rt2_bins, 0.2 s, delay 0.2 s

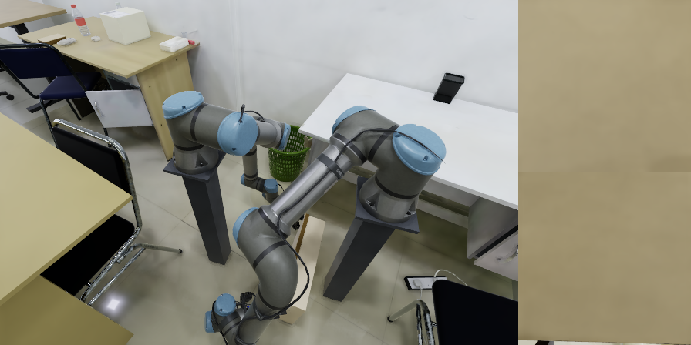R -213 -92 142, 46 -86 -24, 1 -27 96, 88. L 222 -115 143, -53 -84 -8, 1 9 -100, 88. Camera -532 -86 1314, 66 21 -72, 30 -95 0

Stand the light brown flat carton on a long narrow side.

0 128 128 127 128 128 128 0 128 128 128 128 128 128 0
